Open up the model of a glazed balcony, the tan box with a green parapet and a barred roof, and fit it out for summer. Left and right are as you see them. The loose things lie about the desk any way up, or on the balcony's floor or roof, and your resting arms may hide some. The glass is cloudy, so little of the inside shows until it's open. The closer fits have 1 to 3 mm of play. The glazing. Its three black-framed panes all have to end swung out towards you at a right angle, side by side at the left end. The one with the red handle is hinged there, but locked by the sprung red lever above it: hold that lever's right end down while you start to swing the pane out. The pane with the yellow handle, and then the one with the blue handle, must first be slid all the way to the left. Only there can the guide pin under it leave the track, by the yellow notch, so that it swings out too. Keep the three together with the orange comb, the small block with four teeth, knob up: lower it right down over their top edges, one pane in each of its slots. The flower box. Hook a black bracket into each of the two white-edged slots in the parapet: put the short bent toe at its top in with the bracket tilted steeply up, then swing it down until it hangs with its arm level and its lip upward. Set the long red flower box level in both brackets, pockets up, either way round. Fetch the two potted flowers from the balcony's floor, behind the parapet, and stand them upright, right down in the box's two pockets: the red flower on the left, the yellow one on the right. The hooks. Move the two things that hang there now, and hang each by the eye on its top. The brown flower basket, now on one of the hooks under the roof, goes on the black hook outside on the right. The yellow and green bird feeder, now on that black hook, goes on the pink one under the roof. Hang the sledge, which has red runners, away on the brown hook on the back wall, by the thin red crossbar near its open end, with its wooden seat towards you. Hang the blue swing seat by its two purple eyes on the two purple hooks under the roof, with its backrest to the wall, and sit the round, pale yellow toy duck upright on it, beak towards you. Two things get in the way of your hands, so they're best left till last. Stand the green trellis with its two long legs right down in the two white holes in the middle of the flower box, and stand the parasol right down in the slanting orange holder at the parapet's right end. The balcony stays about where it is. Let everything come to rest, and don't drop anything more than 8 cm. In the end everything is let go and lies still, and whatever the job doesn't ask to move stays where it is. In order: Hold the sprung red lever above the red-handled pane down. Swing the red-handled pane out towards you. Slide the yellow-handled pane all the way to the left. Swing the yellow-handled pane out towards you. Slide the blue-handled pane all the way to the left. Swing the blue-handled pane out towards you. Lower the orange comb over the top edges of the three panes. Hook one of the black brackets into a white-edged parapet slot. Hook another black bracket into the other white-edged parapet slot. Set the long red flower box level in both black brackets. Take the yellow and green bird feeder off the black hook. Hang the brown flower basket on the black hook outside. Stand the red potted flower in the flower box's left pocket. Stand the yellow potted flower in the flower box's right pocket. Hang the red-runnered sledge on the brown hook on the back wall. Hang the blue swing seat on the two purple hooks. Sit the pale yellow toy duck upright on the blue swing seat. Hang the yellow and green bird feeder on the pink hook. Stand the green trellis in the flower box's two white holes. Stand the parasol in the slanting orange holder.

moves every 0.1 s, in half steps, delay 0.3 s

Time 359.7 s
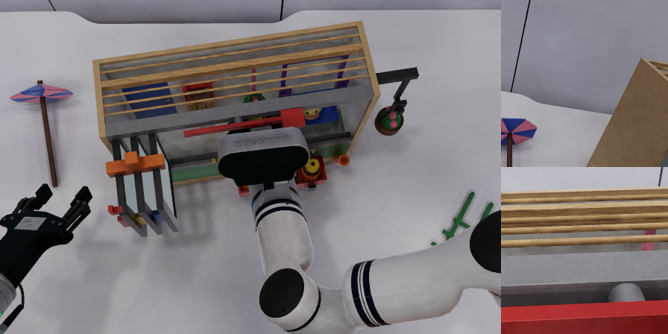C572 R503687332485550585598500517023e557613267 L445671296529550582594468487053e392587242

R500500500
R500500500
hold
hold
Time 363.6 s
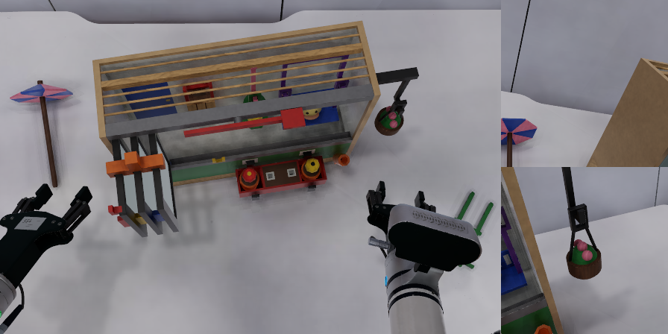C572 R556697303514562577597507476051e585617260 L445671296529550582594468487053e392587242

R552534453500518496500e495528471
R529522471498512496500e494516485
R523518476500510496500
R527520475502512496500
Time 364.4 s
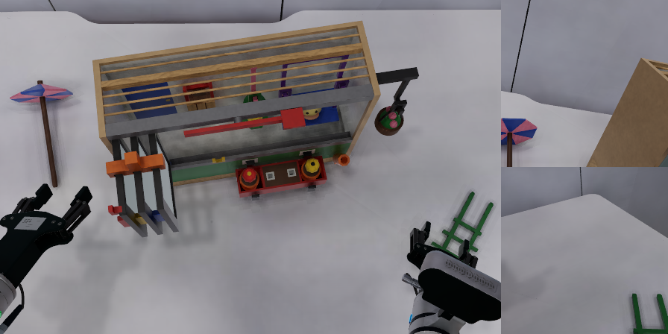C572 R574707290534560572590502456052e585626250 L445671296529550582594468487053e392587242

R511508495500504498500
R510508501
R510512501500504498500
R512512501500506498500
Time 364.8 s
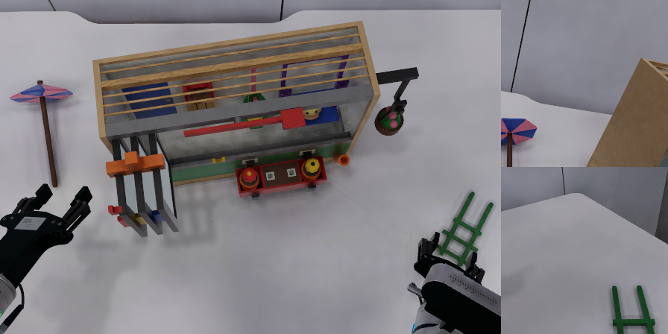C572 R577709287538559572588501452052e584629247 L445671296529550582594468487053e392587242

R510512499
R508510499500504500500
R504506498
hold
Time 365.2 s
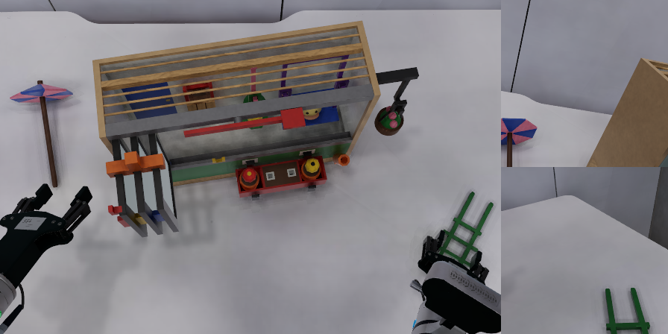C572 R580711288541557571586500450052e583630246 L445671296529550582594468487053e392587242

hold
hold
hold
hold
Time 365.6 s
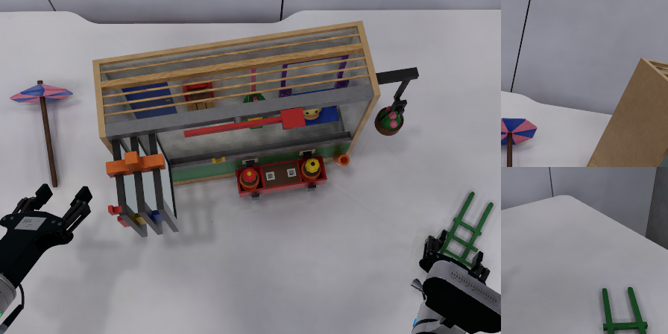C572 R581712288542557570586500448052e583630246 L445671296529550582594468487053e392587242

hold
R505500507
R509500513
R515500524
R519502528
R519506528
R517510524
R512510519
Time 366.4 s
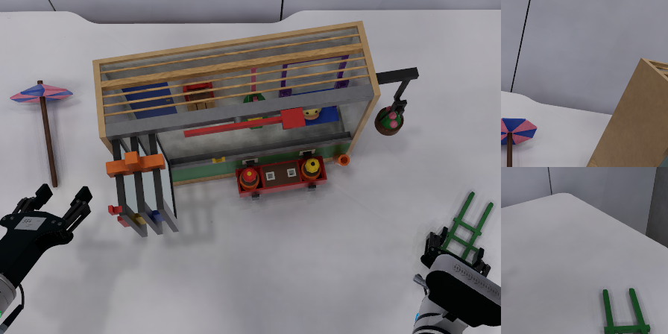C572 R582713290542558570586501448052e583629246 L445671296529550582594468487053e392587242

R510506515
R507502511
R505500507
R502500502500500500474
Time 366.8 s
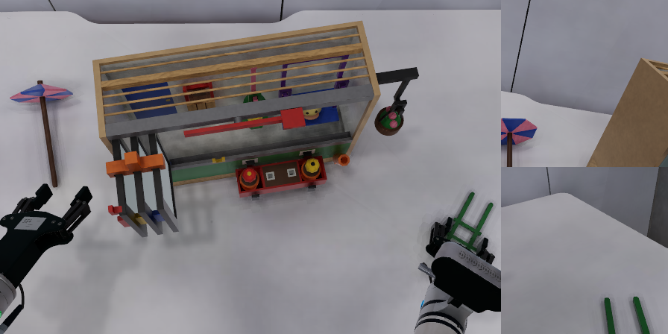C572 R584715294542558570586500448052e584628247 L445671296529550582594468487053e392587242

R502500502500500500474
R500500502500500500482
R500500502500498500490
R500500500500498500490
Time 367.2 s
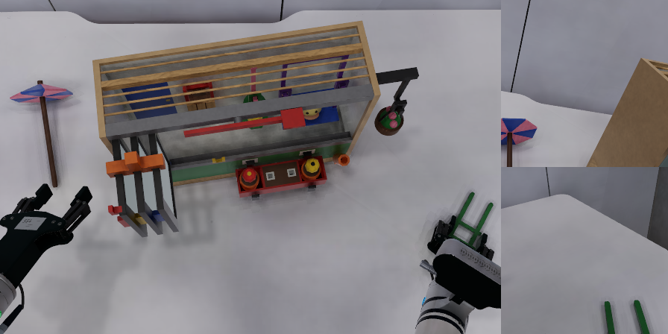C572 R585715295542557570585500448041e584628248 L445671296529550582594468487053e392587242

R500500500500500500490
hold
hold
R500488500
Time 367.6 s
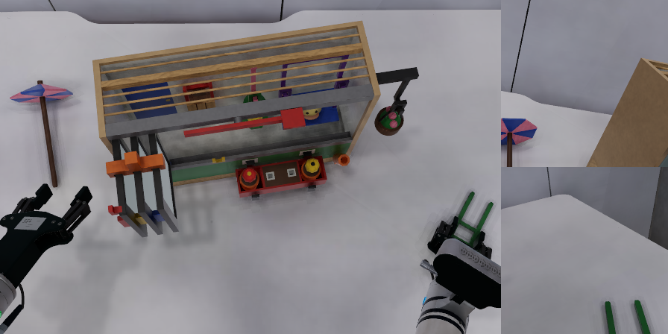C572 R585715295542557570586500448037e584628248 L445671296529550582594468487053e392587242

R500474500
R504460504
R506454505
R506470505
R506486505
R504496502
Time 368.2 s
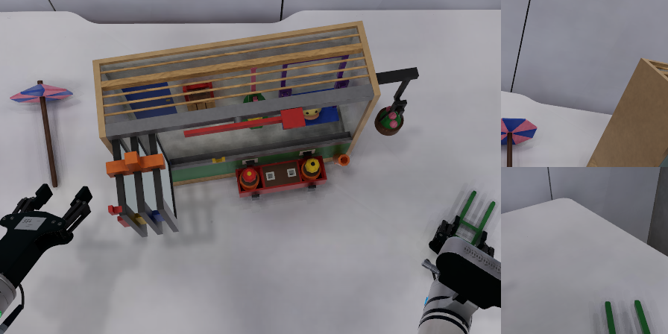C572 R584710294542558570586500449037e586626249 L445671296529550582594468487053e392587242

R504496502
R504496502
R504496502
hold
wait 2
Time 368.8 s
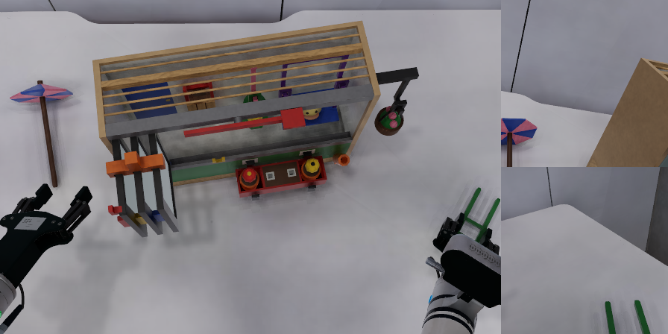C572 R585708295542558570586500448037e587625251 L445671296529550582594468487053e392587242

hold
R494482501501502506490
R488466501503506512490
R484464502506510521490
R478470502509514527490
R473476503509516531490
R472482499506516533490
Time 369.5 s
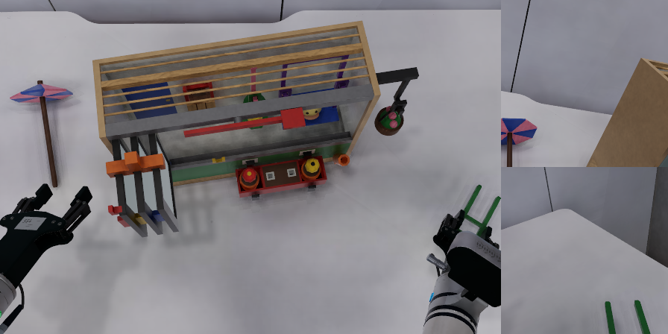C572 R583703295540559570584507446037e589623251 L445671296529550582594468487053e392587242

R470486499506516533490
R470488499506518533490
R468490498506518535490
R468490498504518535490
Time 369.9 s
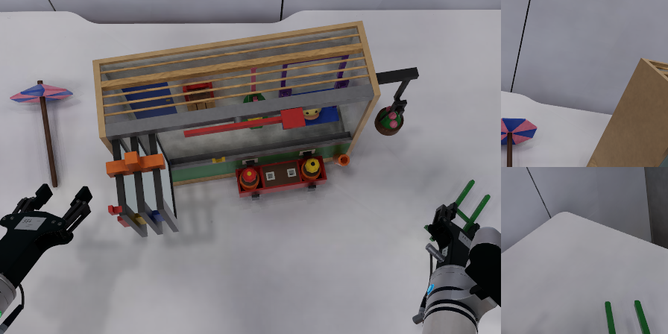C572 R577698296534563569573529438037e593621251 L445671296529550582594468487053e392587242

R470490499502520532490
R470490499502520532490
R468494496502520532490
R468494498502520532490
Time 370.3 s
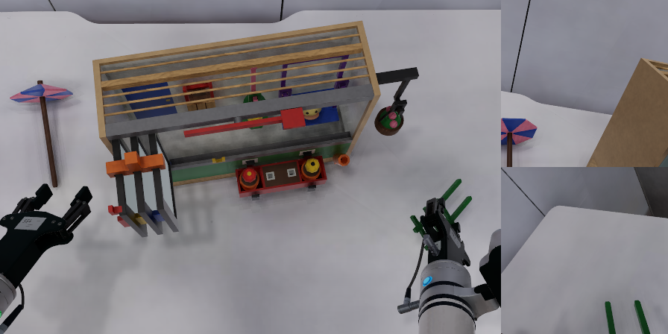C572 R570695296527568568554548431037e596620249 L445671296529550582594468487053e392587242

R464492498502520532490
R464492498502522532490
R462494498500522532490e496506496
R458494495498522532490e494506497
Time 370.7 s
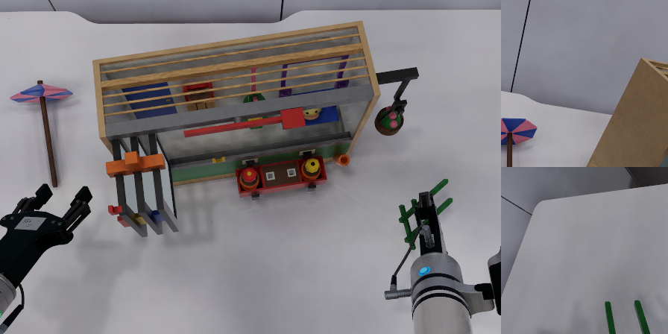C572 R564693297521572567530560426037e597621247 L445671296529550582594468487053e392587242

R458492499500522532490
R456492499500522532490
R456494497498522532490
R454494497498522532490
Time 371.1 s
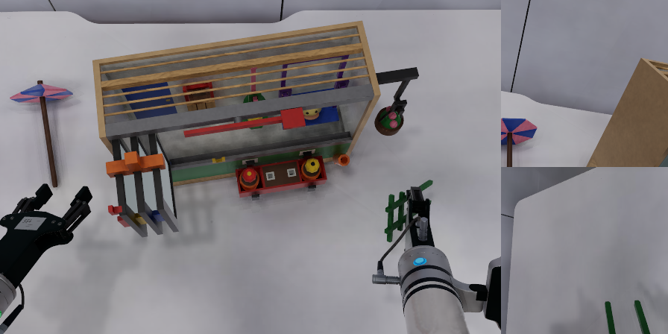C572 R557691297515575565503565424037e597622246 L445671296529550582594468487053e392587242

R454494497496524532490
R454494497496524532490
R452492497496524532490
R452492499497526530490
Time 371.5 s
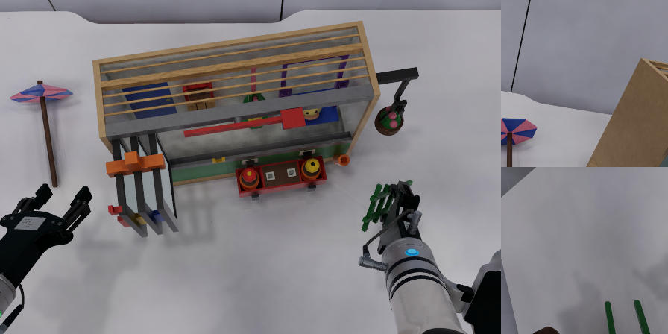C572 R549689298509577563475563426037e594626243 L445671296529550582594468487053e392587242

R450492498497526530490
R450494498497526530490
R452494501497526530490
R451492503497526530490e468512502
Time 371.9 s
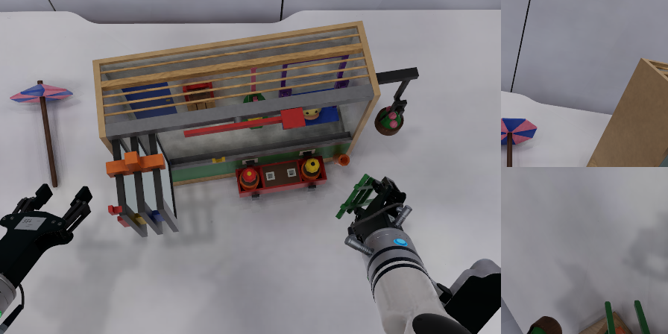C572 R541686299504579561449554433037e589629241 L445671296529550582594468487053e392587242

R449492502497526530490e467508508
R449490506497524528490
R449492508495526528490
R449494508495526528490
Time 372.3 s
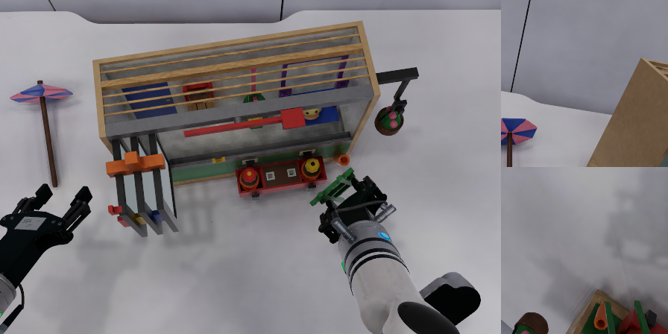C572 R532684300499580559426540445037e583633240 L445671296529550582594468487053e392587242

R447496510495526528490e469498521
R448496512495524528490e477490530
R468494513498512516490
R477498511499512512490
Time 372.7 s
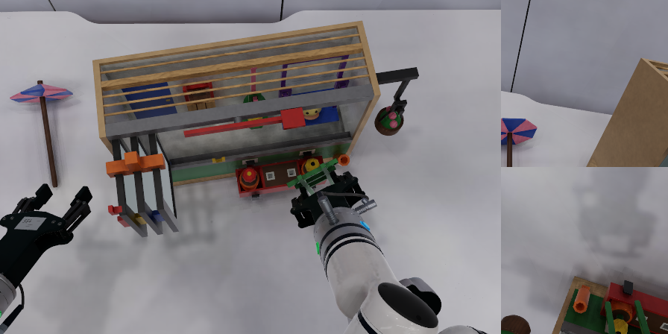C572 R523683303495581558411522461037e575634241 L445671296529550582594468487053e392587242

R474502513498516514490
R470502513498512516490e497486528
R479504508497508512490e508478537
R497504512500504502490
